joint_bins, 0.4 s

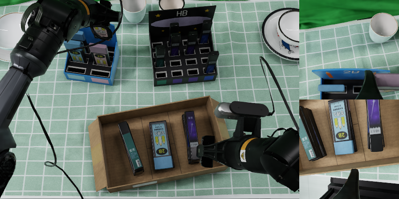R joints 42 62 -51 2 62 41, 176 -135 179, 24 27 -93, 2 -96 -28, 76. L joints -22 105 -102 12 49 -18, 486 135 240, 65 -11 -75, -16 -99 1, 45. Camera 4 -2 851, 39 2 -92, 1 -100 -1

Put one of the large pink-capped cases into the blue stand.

124 133 129 113 126 114 210 128 127 156 135 101 119 0
